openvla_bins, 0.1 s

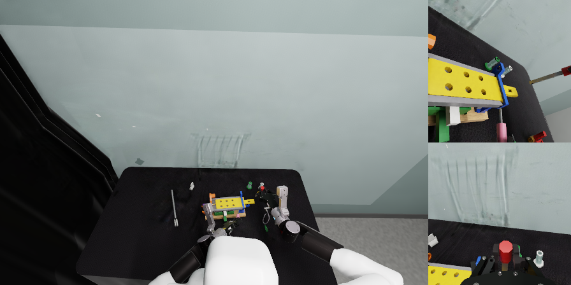R 252 247 1109, -29 -55 78, 95 -11 28, 18. L 116 408 1119, 57 -18 80, 72 -37 -59, 14. Camera 1197, 3 -70 -71

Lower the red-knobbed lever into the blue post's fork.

125 130 132 118 129 137 0 128 128 128 128 128 128 0
